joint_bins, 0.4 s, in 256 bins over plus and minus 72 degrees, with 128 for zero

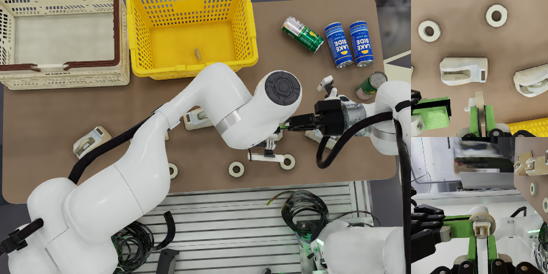R joints -1 -14 -11 -159 80 86 -55, 336 -200 216, 0 100 0, 0 0 -100, 14. L joints -56 17 -4 -84 2 101 121, 337 -150 240, 0 0 -100, 0 100 0, 7. Camera 112 1 1420, 17 0 -99, -6 -100 -1

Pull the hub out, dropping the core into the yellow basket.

131 127 131 127 133 131 128 39 128 128 128 128 128 128 128 0
